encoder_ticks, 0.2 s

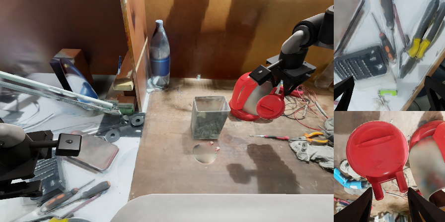R joints -78 68 -72 -108 -14 16 -84, 475 -298 238, 2 -25 -97, 96 28 -5, 45. L joints -106 111 -115 -134 -6 30 -68, 226 349 181, -1 5 -100, -97 -26 0, 89. Torso joints 640. Base. Camera 66 61 557, 70 0 -72, 0 -100 0
1155,2818,1232,817,1884,2231,1090,45,847,3312,742,522,1980,2390,1276,89,640,0,0,2048

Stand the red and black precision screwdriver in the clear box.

1128,2795,1215,840,1865,2237,1083,0,847,3312,742,522,1980,2390,1276,90,640,0,0,2048
